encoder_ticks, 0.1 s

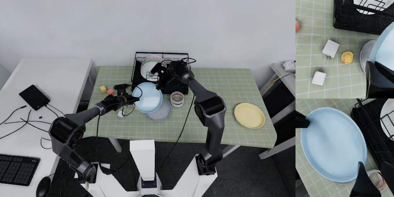R joints 20 109 -94 15 58 -40, 422 -102 221, 26 34 -90, 81 -59 1, 35. L joints -32 95 -56 10 14 -42, 364 65 167, 56 -33 -76, -17 -94 29, 4. Camera -177 -19 978, 55 -1 -83, -6 -100 -3
2273,3284,973,2217,2709,1590,35,1689,3128,1411,2164,2205,1569,4

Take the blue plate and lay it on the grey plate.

2209,3208,1089,2255,2651,1562,36,1684,3150,1389,2108,2228,1591,0
